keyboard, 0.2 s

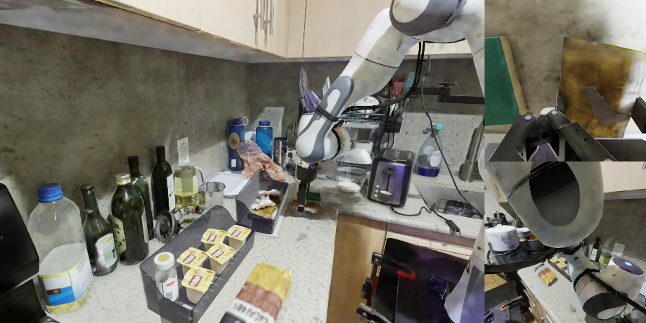R 228 451 860, -1 100 4, -34 3 -94, 67. Camera 487, 0 31 95, 100 -1 0

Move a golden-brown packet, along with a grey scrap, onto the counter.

> d2 f10 s5 k1 x40
